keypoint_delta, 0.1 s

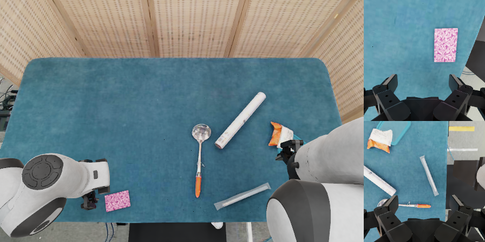R 245 551 72, 1 100 1, -2 1 -100, 85. L -287 760 73, -6 100 2, 21 3 -98, 85. Camera 873, 0 93 37, 100 0 0

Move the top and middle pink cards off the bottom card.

L527541471512498497508502496
